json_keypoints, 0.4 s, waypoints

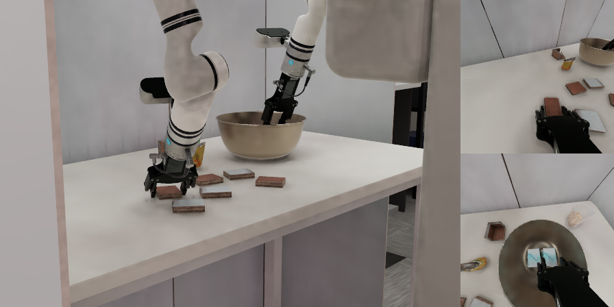R 457 -258 82, 40 -4 -91, -11 -99 0, 46. L 355 171 18, 62 -33 -71, -47 -88 0, 53. Camera -524 913 326, 68 -70 -21, -72 -70 0
{"right": {"points": [408.6, -252.5, 191.6, 460.6, -224.8, 81.9, 453.6, -290.7, 82.0]}, "left": {"points": [280.5, 209.8, 103.1, 337.9, 138.2, 17.5, 372.3, 202.9, 17.8]}}

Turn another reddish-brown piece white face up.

{"right": {"points": [408.7, -252.6, 191.7, 460.6, -225.3, 82.0, 453.7, -290.2, 82.1]}, "left": {"points": [279.2, 210.2, 106.2, 340.8, 147.9, 20.1, 365.3, 194.2, 20.1]}}
